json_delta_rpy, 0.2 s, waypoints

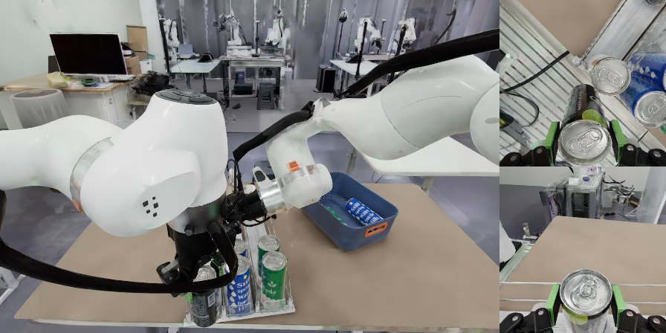R 410 152 116, -15 92 -35, 99 16 0, 53. L 178 111 174, 7 5 -100, 72 -69 2, 54. Camera -152 17 590, 88 2 -47, 3 -100 0

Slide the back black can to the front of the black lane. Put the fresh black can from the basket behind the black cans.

{"right": {"position": {"x": -0.2, "y": 0.1, "z": 0.2}, "grip": 0.16}, "left": {"position": {"x": 2.6, "y": -1.2, "z": -17.0}, "rotation": {"roll": -0.5, "pitch": -0.9, "yaw": -0.1}, "grip": 0.18}}
